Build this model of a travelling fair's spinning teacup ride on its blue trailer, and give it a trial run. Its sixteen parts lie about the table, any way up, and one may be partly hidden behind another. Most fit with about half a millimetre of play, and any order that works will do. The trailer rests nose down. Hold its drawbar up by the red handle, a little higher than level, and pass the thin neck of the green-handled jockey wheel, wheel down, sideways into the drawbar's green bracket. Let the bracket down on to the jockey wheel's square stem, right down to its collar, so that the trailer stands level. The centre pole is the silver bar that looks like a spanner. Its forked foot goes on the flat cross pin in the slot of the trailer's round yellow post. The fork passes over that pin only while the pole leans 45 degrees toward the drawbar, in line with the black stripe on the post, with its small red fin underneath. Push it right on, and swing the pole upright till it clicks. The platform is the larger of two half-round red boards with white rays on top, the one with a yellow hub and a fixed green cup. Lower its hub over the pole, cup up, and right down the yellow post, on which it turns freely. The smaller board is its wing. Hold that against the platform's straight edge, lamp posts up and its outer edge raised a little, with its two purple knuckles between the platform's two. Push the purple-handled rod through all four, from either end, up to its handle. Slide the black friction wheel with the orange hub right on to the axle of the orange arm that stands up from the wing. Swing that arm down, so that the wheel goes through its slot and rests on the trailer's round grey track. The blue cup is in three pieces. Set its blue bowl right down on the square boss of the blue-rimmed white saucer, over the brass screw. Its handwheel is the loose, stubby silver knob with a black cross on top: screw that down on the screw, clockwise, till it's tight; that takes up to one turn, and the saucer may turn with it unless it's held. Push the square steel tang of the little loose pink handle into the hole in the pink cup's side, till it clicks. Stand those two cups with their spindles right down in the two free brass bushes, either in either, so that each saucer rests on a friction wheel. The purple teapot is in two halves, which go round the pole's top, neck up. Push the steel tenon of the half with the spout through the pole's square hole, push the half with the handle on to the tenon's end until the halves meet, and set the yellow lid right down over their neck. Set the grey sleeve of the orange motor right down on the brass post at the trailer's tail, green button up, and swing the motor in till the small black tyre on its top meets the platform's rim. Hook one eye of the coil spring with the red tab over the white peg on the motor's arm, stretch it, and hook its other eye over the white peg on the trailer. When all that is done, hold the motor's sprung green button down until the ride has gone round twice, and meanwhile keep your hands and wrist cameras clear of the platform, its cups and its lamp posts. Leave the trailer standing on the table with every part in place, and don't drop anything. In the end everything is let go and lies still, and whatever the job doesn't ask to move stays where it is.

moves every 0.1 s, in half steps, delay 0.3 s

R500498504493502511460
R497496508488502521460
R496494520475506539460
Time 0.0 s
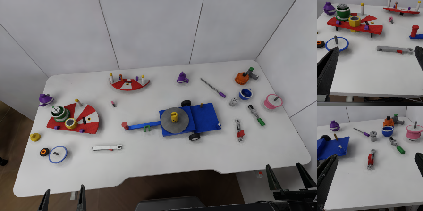C560 R598633274495503600600506504094 L431637257488506599599495512095

R495492530466510554471
R497492540461514562483
R499494544462518564494
R500500548465520562500
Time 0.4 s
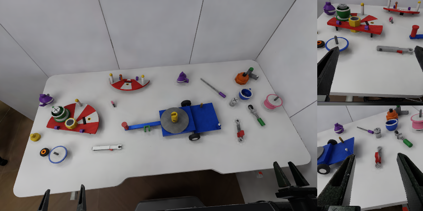C560 R597631276496512599596529500045 L431637257488506599599495512095

R506502551465526560500
R508510553465528560500
R504512555465524560500
R516520556465532560500
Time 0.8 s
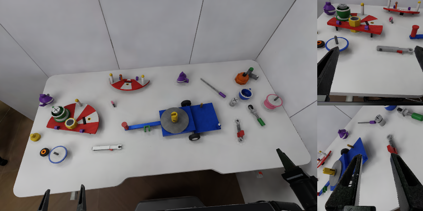C560 R598630285499533594571567477034 L431637257488506599599495512095

R521522559467536561500
R521530559469536559500
R526532557469540557500
R530538556467540557500
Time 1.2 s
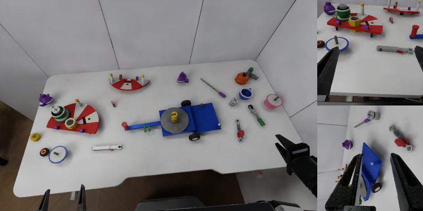C560 R599631295498552585529582451034 L431637257488506599599495512095

R530540556470540555500
R536548552470544555500
R534552550470546555500
R539558547470548553500
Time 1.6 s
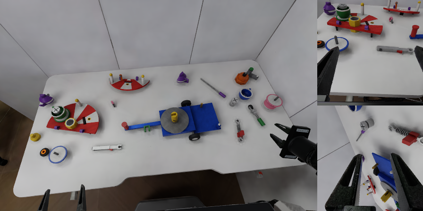C560 R604637306495567574479572434034 L431637257488506599599495512095

R539560545470546551500
R540564539470546549500
R540564535472546549500
R533558526475540539500
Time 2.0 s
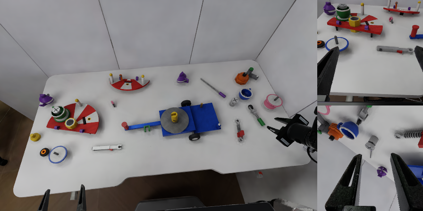C560 R611646315491577563434543438034 L431637257488506599599495512095

R530552520478532532500
R517536512486520520500
R511524507492514513500
R504514502495506507500
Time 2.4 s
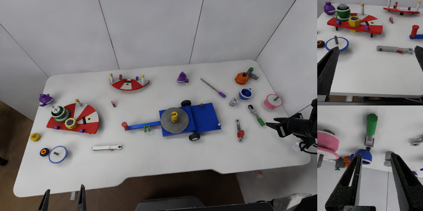C560 R618656322484583553410510458034 L431637257488506599599495512095

R500506502
R498504502
R496504500
R496504500
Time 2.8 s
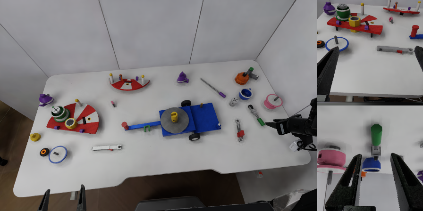C560 R620660323482584551406500466034 L431637257488506599599495512095

R496504500
R498504500
hold
hold
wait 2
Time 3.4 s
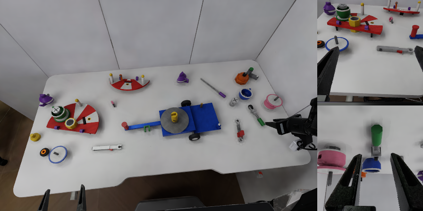C560 R620660323481584550406500466034 L431637257488506599599495512095

R496512504
R493522509
R490538517
R487546523
R488544521
R490536517
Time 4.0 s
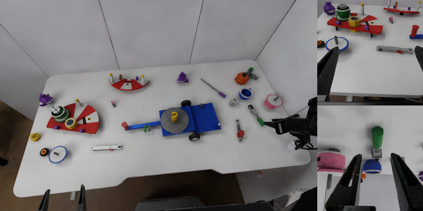C560 R620663325481584551406500466034 L431637257488506599599495512095

R492524513
R495516507
R498508504
hold
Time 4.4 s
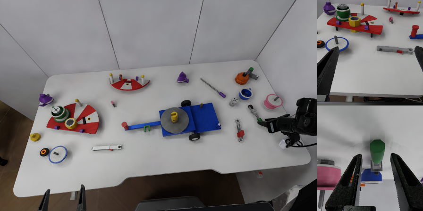C560 R618670328481584551406499466034 L431637257488506599599495512095

hold
hold
R500500502500500498472
R500500500500500498472
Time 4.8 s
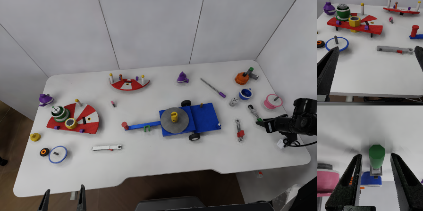C560 R618671329481584550406499466034 L431637257488506599599495512095

R500500500500500498484
R500500500500500500491
R500500500500500500491
R500500500500500500491
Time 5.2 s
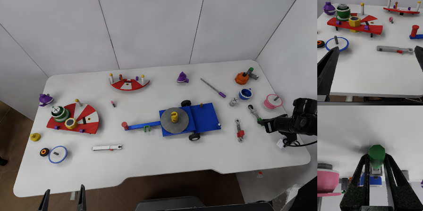C560 R618671329482584551406500466015 L431637257488506599599495512095

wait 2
R502484500
R502468502
R502452502
R503442506
R504452504
R502466504
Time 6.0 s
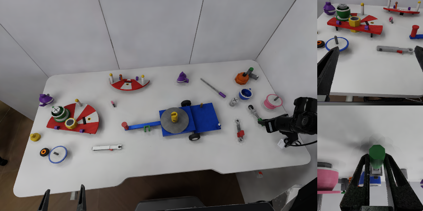C560 R617669328481585549406499466015 L431637257488506599599495512095

R502484502
R502492502
R502496500
R502496500
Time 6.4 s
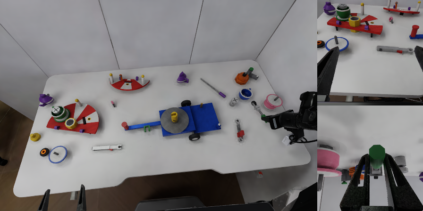C560 R617662329481585550406499466015 L431637257488506599599495512095

R502496500
R502496500
R502496500
hold
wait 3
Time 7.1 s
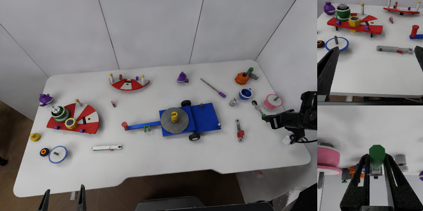C560 R617661329481585550406500466015 L431637257488506599599495512095

R488488501504488496490 L508496503491506507460
R474476499507476493490 L513492508482512514460
R450450494516454484490 L528484521465524526460
R433430490523436478490 L541484533452538535472
R423420485527430477490 L543484549444544536485
R422420481527430477490 L545492560440550533495
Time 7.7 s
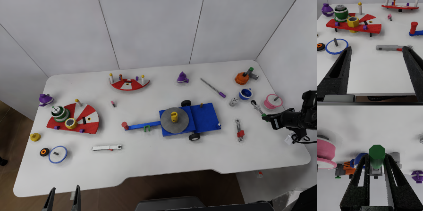C560 R615658328479584551411505455015 L434635257494511599600504506057

R422432481529430477490 L548500576440560529500
R423442487531430477490 L550504588438568527500
R422464499533430478490 L540516607441570519500
R420476511533430478490 L544524626442582513500
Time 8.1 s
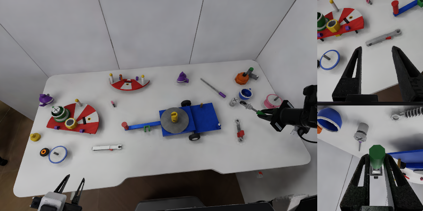C560 R603646325469580552440525424015 L440631263511535593595524479036

R420486515535430480490 L544544646446592500500
R418488517537430480490 L543562666449600490500
R416494512536432482490 L537588681455600475500
R414492508538432482490 L534612695460602461500
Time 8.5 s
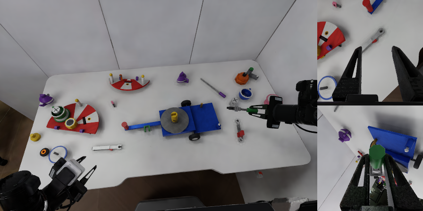C560 R586637325455574550495554416015 L449629276538559571573528438036

R415492504540434482490 L527640698469594450500
R413490500540434484490 L521664702475588439500
R410490494542434487490 L513676687481576435500
R410492492544436489490 L508686672485564434500
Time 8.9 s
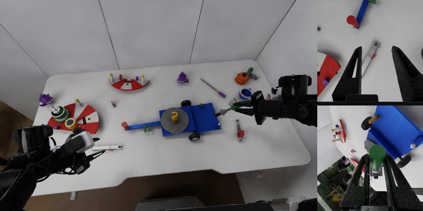C560 R571634327442568545540572442015 L454632290559566547548518414036

R409492486545436491490 L501678647487548438500
R410492482547436491490 L498666621488536444500
R410490476549436494490 L496642590489524456500
R411490472549438494490 L495616562488514468500
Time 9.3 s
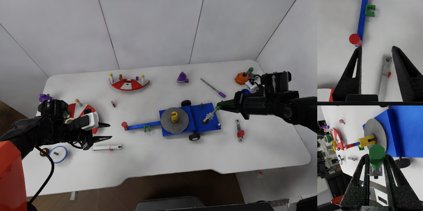C560 R554632326430562536563577491015 L456640305577558525525509403036

R411492468549438496490 L494586534486504482500
R409494465550438500490 L495552511487500492500
R400506472552440502490 L498516502494500497500
R392520477552440504490 L498504502
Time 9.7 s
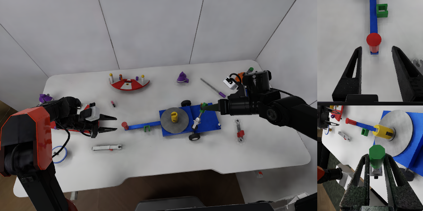C560 R540630322422557525562568539015 L457653317589543514512506401036

R382540478552442506490
R376554480552444506490
R378564472547448507490
R385568467543452509490
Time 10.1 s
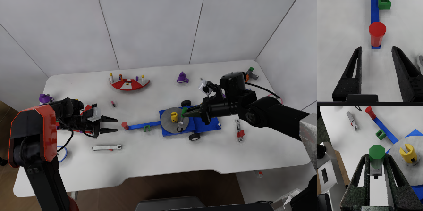C560 R522629317414550510535544583015 L456660318590541511512500401036

R413568470531464508490
R434568476519474506490
R461552485512484503490
R477538491506492501490
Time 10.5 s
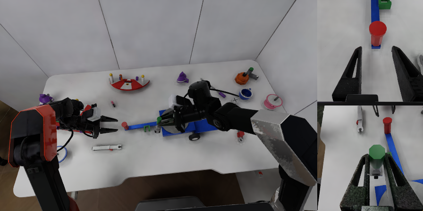C560 R497641313410544494498508600015 L456660318591541511512500401036

R489518493
R494508495
R496504496
R496502498
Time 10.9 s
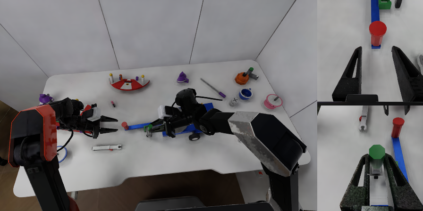C560 R491649311410542489488500599015 L456660318591541511512500401036

R496502498
R498504496
R498504496
hold
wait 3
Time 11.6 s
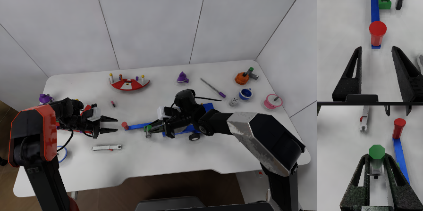C560 R490649310410542489487500599015 L456660319591541511512500401036

L512502499
L526506501
L542512501
L554516500
L550514500
L544512499
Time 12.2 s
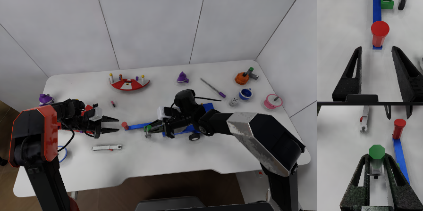C560 R490649310410542489487499599015 L457661319590541512514498401036

L530506499
L520504498
L510502499
L506500499
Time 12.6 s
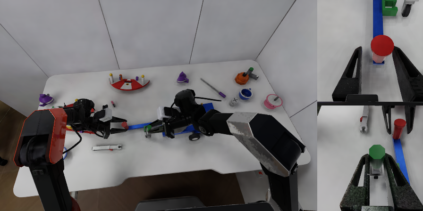C560 R490649310410542489487499599015 L466664320591541512514499401036

hold
hold
hold
hold
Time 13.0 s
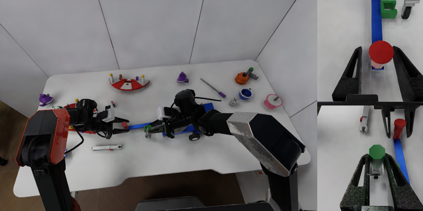C560 R490649310410542489487500599015 L467665320591541512513499401036

hold
hold
hold
hold
L500500500500500502471
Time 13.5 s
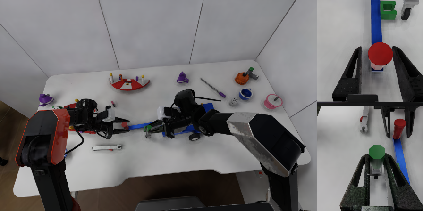C560 R490649310410542489487500599015 L468665320591541512513500401036

L500500500500500502471
L500500500500500500483
L500500500500500500490
L500500500500500500490
L500500500500500500490
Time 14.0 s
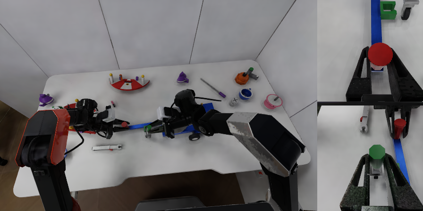C560 R490649310410542489487500599015 L468665320591541512513500401018

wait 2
L500492500500500504490
L502484500499500506490
L504468500499500512490
L506452501498500514490
L510442501498500516490
L512442501498498516490
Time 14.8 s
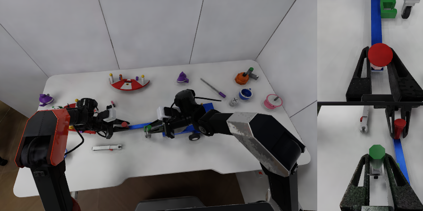C560 R490649310410542489487500599015 L468664320589545511513500401018

L512448499499498512490
L510454499501500510490
L508466499
L506474499502500502490
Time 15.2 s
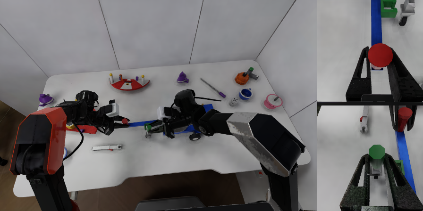C560 R490649310410542489487500599015 L469657320583555511513499401018

L504480498
L504482500
L504486500
L504486500
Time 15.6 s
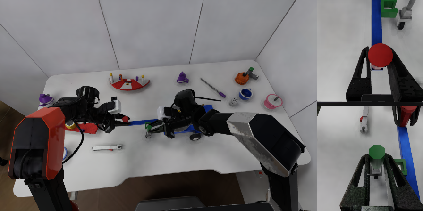C560 R490649310410542489487500599015 L470653320580559510513499401018

L504486500
L504488500
L502488500
L502490500
L502494500
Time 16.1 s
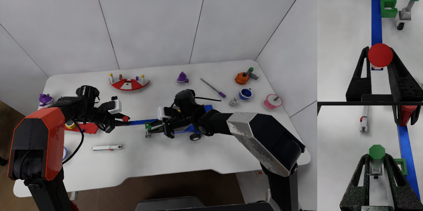C560 R490649310410542489487500599015 L470653320579560511514499401018

hold
hold
hold
R501502506
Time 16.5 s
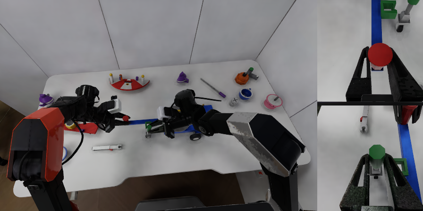C560 R490649310410542489487500599015 L470651320580559511513500401018

R501504512
R502506514
R500506514
R502506516498502498490
R503504512
R502502514
R500500518
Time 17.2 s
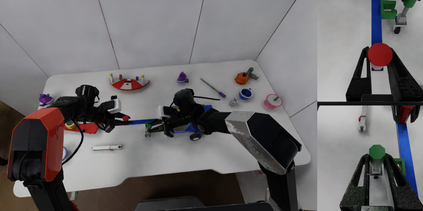C560 R490650311410542488487500599015 L470651320580559511513500401018

R502500516
R500500514
R500500516
R500500514
